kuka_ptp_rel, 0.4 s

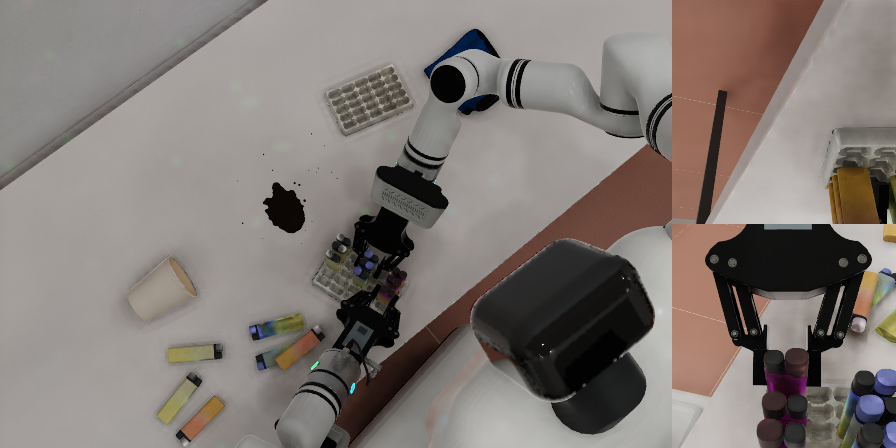R joints 38 106 -125 -46 95 64 -102, 262 -35 20, -16 63 -76, 97 25 0, 26. L joints -22 -89 169 88 -42 6 -171, 207 -3 70, 20 -78 -59, 97 25 0, 21. Camera 117 178 1203, 18 -18 -97, -70 -71 0

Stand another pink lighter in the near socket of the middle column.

R: GRIP(26.5)
L: PTP_REL {A1 -0.38, A2 -0.84, A3 0.74, A4 -1.73, A5 -0.01, A6 1.19, A7 -0.26}
L: GRIP(0.0)
